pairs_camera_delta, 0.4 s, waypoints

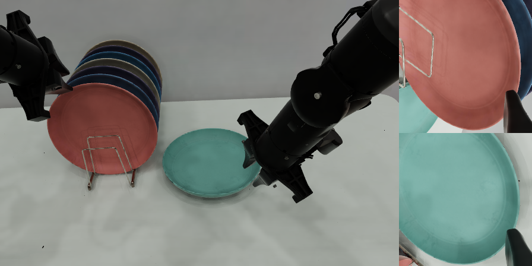R 89 63 475, -21 50 84, 51 79 -34, 24. L -215 -81 451, 13 8 99, -26 -96 11, 23. Camera 422, -4 -80 -60

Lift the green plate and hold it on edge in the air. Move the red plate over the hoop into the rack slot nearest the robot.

R: position x=-4 y=+15 z=+21 rotation rx=+0.0 ry=-0.1 rz=-0.1 grip=-1 | L: position x=-1 y=+3 z=+20 rotation rx=+1.0 ry=+0.6 rz=-3.3 grip=-1
